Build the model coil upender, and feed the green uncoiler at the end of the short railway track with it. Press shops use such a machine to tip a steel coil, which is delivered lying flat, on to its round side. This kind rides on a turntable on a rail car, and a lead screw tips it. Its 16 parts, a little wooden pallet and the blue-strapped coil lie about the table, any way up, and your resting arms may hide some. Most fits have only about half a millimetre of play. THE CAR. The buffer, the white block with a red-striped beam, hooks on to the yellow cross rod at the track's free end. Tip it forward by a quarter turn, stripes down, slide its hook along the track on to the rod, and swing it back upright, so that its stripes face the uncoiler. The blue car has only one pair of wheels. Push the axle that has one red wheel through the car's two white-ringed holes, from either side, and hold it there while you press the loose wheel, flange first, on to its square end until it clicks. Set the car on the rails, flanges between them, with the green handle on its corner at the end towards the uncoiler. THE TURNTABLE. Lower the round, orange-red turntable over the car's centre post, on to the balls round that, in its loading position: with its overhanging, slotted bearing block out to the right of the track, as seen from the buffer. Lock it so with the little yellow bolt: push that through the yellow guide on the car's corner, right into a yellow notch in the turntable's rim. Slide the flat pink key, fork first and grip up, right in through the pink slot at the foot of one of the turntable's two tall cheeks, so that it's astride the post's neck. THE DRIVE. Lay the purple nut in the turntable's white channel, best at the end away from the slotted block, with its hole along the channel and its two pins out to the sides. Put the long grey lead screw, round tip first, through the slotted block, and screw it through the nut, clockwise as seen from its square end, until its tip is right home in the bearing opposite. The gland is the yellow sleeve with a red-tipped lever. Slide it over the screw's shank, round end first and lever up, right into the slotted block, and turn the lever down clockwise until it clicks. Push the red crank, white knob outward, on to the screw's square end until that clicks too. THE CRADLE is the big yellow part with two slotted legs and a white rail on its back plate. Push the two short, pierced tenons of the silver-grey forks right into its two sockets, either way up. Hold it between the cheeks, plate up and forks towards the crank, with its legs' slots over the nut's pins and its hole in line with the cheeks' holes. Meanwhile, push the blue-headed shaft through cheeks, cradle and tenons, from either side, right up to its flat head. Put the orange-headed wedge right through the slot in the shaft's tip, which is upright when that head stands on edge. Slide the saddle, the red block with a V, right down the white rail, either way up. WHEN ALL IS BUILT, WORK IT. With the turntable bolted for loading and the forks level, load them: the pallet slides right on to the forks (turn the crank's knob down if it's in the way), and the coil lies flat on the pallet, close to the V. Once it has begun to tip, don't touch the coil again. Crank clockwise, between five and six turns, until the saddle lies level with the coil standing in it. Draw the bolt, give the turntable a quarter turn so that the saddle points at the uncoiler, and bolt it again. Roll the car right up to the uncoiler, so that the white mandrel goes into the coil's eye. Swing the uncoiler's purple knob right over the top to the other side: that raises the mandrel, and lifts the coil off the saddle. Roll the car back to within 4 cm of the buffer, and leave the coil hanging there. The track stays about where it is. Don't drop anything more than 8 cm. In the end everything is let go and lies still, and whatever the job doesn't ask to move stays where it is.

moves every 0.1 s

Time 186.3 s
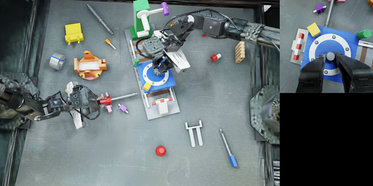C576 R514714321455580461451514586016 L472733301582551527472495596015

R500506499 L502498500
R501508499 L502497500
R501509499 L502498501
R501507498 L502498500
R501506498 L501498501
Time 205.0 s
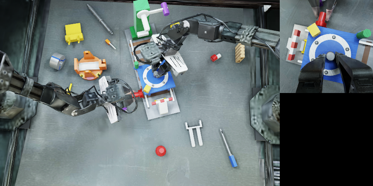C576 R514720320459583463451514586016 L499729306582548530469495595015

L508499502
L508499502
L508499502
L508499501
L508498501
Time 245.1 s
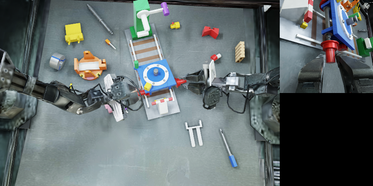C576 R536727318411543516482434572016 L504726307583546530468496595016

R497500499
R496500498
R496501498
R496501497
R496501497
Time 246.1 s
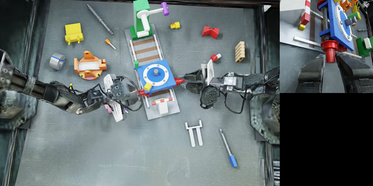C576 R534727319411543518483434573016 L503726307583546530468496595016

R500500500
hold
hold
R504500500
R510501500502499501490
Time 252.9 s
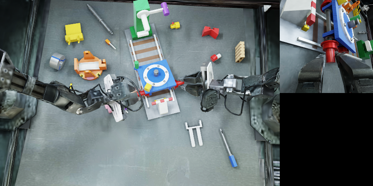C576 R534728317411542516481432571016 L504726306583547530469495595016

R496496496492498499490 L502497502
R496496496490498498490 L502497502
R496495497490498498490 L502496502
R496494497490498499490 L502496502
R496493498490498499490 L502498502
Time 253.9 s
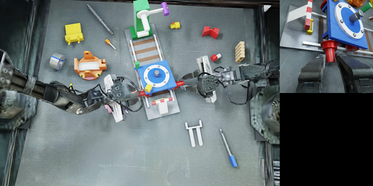C576 R534729316415553499476463590016 L504726306583547529469495595015

R495492499491498499490 L502497502
R495492499491498499490 L502498503
R495492500490498499490 L502497503
R495492500490498499490 L502496502
R495492500490498499490 L502497502
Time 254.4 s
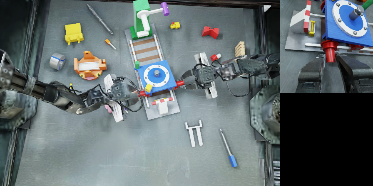C576 R534729316418557489473479594016 L504726306584546529469495595015

R495492500490499499490 L502497502
R495493500490499499490 L502497502
R495493500489499499490 L502498502
R495493500489499499490 L502498502
R495493500493499501490 L501498502
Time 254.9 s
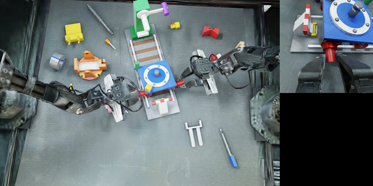C576 R534729315421558480472496596016 L504726306584546529469495595015

R495493500497499502490 L502498503
R495493501499500503490 L502498502
R495493501 L501498502
R495493500 L502498502
R495493501 L501498502
R495493500 L502498502
R495493500 L502497502
R495493501 L501498503
R495493500 L502498503
R495493500 L502497502
R495493500 L502498502
R495493501 L502498502
R495493501 L502497502
R495493500 L502497502
R495493500 L501498503
R495494500495500501490 L501498503
R495494501491500500490 L502497502
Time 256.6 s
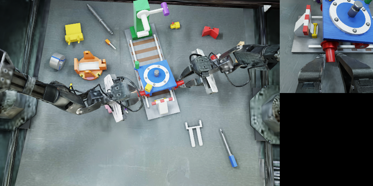C576 R534729315422558477472500596016 L504726306584546529469495595015

R495494501489500499490 L502498503
R495493500488500499490 L501498503
R495493501488500498490 L501498503
R498496502489500497490 L500499502
R499497503489500498490 L500499502
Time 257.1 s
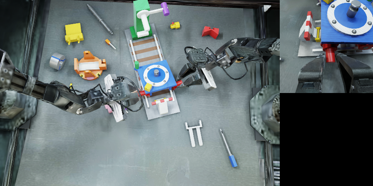C576 R533728315424556466471518594016 L504726306584546529469495595015

R499497503489501498490 L501499502
R499497503488501497490 L500499502
R500500500500500500490 L500499502
R500500500500500500490 L501499502
hold
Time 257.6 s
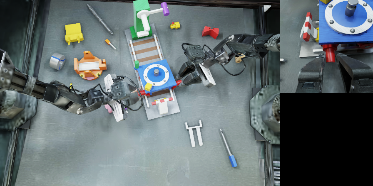C576 R533728315426555462471526592016 L504726307584546530468496595015

R500498500
hold
R500498500
R500498500499501500508
R500498500
R500498501
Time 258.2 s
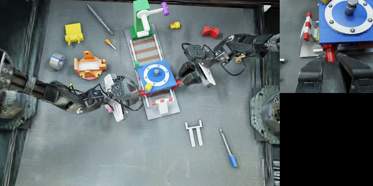C576 R533728315426555461472527592017 L504726307584546530469496595015

R500498500
R500498500
hold
hold
R500498501
hold
R500498501
R500498501
hold
hold
R499498501
R500498500
R499498500
R500498500
R500498500
R500498500
R500498500
R500498500
hold
R500498500
hold
R499498501
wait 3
R498499500
R496498500
R496498499 L500500501
R495498499 L500499501
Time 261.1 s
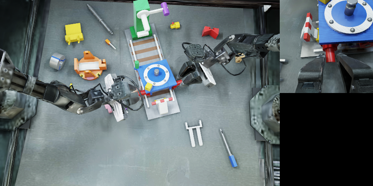C576 R533728315426555461473528592017 L504725307584546530469496595015

R493498498501500502500 L501499502
R492497498 L501499501500500499490
R492497497 L501498501
R492497496 L502498500
R491497495 L502498501
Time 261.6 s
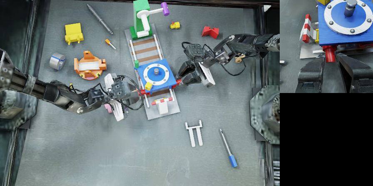C576 R532728315425555462474528592017 L504725307584546530468496595015

R490497495 L502498500
R491497496 L502498501
R492497496 L502498501
R493497496 L502498501
R493497496 L502498501
R493497496 L502498500
R493497496 L502498501
R493497496 L502498501
R493497495 L502498501
R493497497 L502498501
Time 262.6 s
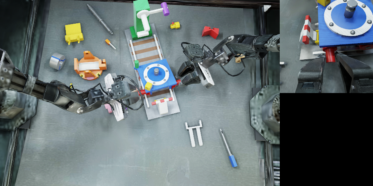C576 R532728315425555463474527593017 L504725307584546530468496595015

R495497497500499501490 L501499501
R497497498 L501498500
R499498499500500500490
R500498500 L501499501
R501498500500500500515
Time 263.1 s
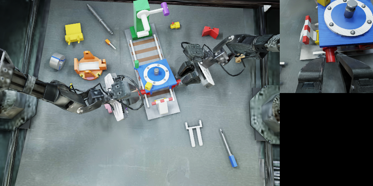C576 R532727315425554463474528593018 L504725307584546530468496595015

R501497501500500500515
R503497502500500500511 L499503500
R506498503 L498505500501501498490
R509497505 L497507501501502497490
R512497507 L495510501
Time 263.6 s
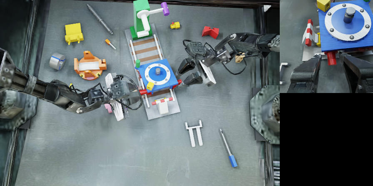C576 R532724316424553463474528592030 L505724307586542529469497595016

R512498506 L494511501
R511500505 L494512500501502501490
R509501504 L494512501
R509501504 L494512500
R510501504 L493513501500501502490
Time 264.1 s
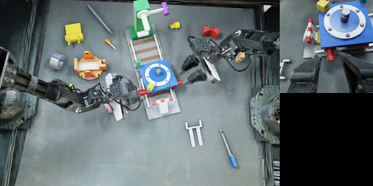C576 R535722317424553463474528592030 L505725307588540527472497596016

R509500504 L492513502
R507502503 L493512501
R506504501 L493511501
R504505502 L493511501
R504504502 L493510501
R504505501 L493510501
R504505501 L494511500
R504505502 L494511501
R504505502 L493511501
R504504501 L493510501
R504505501 L494510501
R504505501 L494510501
R504505502 L494510501
R503505501 L494510501
R504505501 L493511501
R504505502 L493510501
R504505501 L493511501
R503505501 L493510501
R504505501 L494510501
R503504502 L494510501
R503504502 L494509501
R503504502 L494510501
R504505501 L494509501
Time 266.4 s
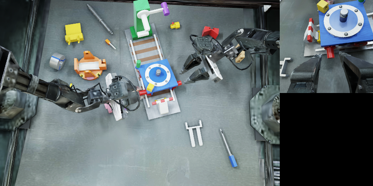C576 R536721318424553463474528592030 L505725307588539527472496596016

R504505501 L494509501
R503504501 L493510501
R502504500 L494510501
R502504500 L493510501
R502504501 L493510501
R502504501 L494510501
R502504501 L493511501
R501503501 L494509501
R501503500 L494510501
R501503500 L494510501
R501503500 L493510501
R502503500 L494510501
R501503500 L493510502
R501503500 L494510502
R501503501 L494510501
R501503500 L494509501
R501503500 L493510502
R501503500 L493510501
R501503500 L494509502
R501503500 L494510502
R501502500 L494510501
R501503500 L494510501
R501503500 L494509501
R501503500 L493510501
R501503500 L494510501
R501502500 L494510501
R501502500 L494510501
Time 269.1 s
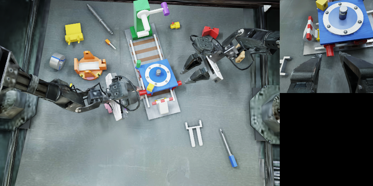C576 R537722318425554463475528593030 L505725307588539527472496596016

L493510501
L493510502
L494510501
L494510502
L492511501
L491512500
L490513501
L489514501
L489514500
L490514499
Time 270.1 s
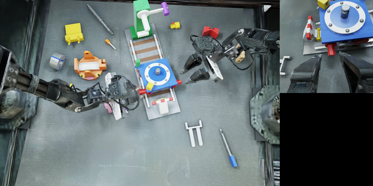C576 R537722318425554463474528593030 L505725308588538527472496596016

L490514498499500503490
L491513497499501503490
L490513497499501503490
L490514497499500504490
L491513496499500504490
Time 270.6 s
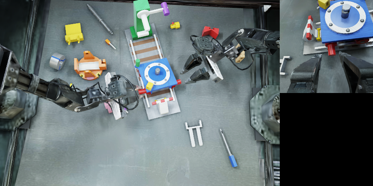C576 R537722318425554463474528593030 L505725308589538527472497596016

L491513497499500504490
L490514496499501504490
L491513496499501504490
L491513496499501504490
L491513496499500504490
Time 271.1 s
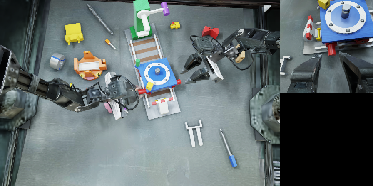C576 R537722318425554463474528593030 L505725308589538527472497596016

L491513496499500503490
L491513497499500504490
L491513496499501504490
L491513496499501504490
L491513496499501504490
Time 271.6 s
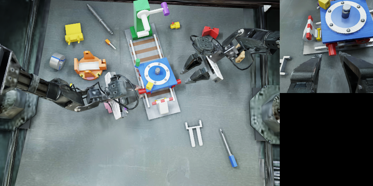C576 R537722318425554463474528593030 L505726308588538527472496596016

L491513496499500504490
L491512496499500504490
L491512496499500503490
L491512496499501503490
L491513495499501504490
